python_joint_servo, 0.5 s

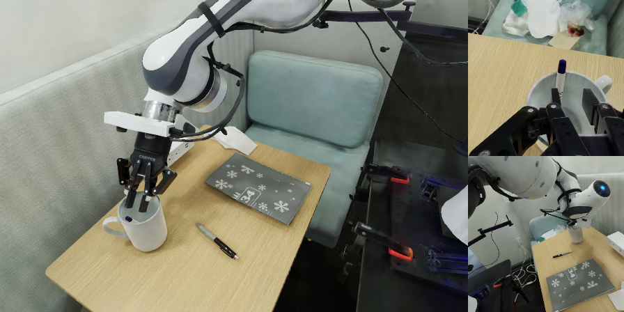R joints -34 62 48 -95 11 140 69, 644 221 132, -6 76 -65, 100 9 0, 30. Camera 308 478 604, 29 -68 -67, -92 -39 0
arm.servo_j([-0.589, 1.090, 0.830, -1.665, 0.191, 2.446, 1.212])
arm.gripper.move(0.030)

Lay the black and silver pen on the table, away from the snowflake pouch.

arm.servo_j([-0.628, 0.885, 0.840, -1.766, 0.074, 2.341, 1.164])
